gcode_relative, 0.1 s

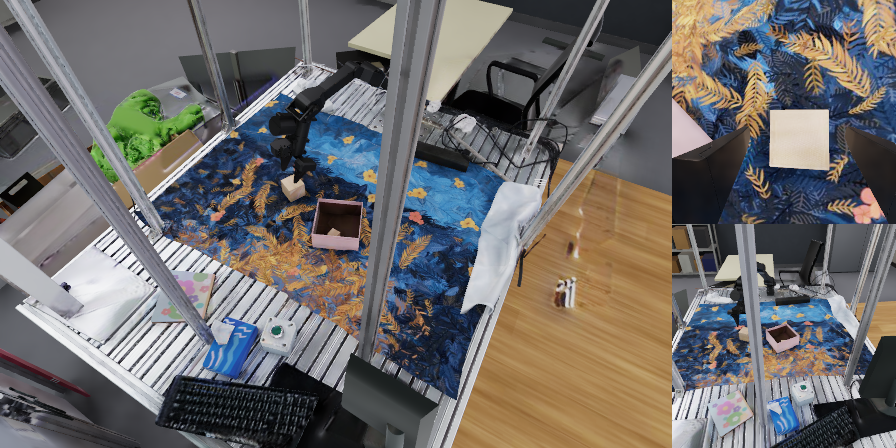R 542 -185 98, 43 -6 -90, -42 -89 -14, 77. Camera 1243 407 1030, -51 -31 -80, -51 86 0

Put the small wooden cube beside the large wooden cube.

G91 G1 X-0.6 Y-0.1 Z2.6 A0.0 B0.0 C0.0 S79.2
